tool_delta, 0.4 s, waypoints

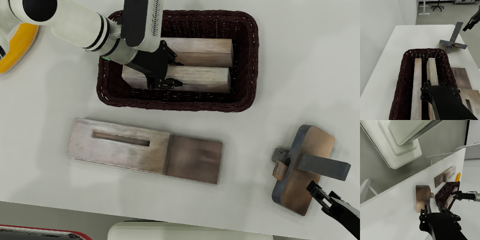R 108 724 28, -42 71 56, -70 -65 30, 42. L -142 761 256, 46 89 -5, -10 0 -100, 28. Camera 850, -17 96 21, 99 17 0

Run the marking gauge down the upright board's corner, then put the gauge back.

R484496541501466502501 L536500431500500500472
